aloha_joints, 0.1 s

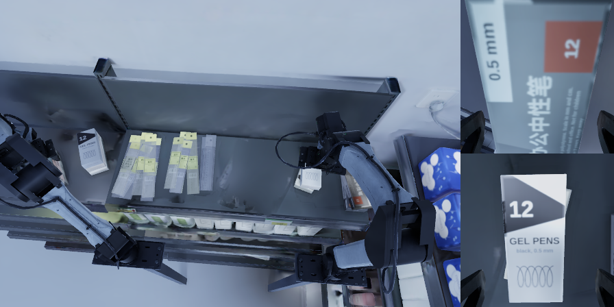R joints 12 86 63 -54 4 17, 300 -260 110, 23 -3 -97, -9 -100 1, 93. L joints 54 125 102 -66 1 20, 253 651 62, 3 1 -100, 56 -83 1, 92. Camera -114 1 930, 47 2 -88, 7 -100 1
[0.941, 2.173, 1.783, -1.159, 0.019, 0.344, 0.94, 0.204, 1.503, 1.098, -0.945, 0.078, 0.291, 0.94]

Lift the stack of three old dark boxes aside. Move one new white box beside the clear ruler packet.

[0.943, 2.210, 1.661, -0.969, 0.022, 0.357, 0.93, 0.203, 1.557, 1.033, -0.812, 0.075, 0.289, 0.94]
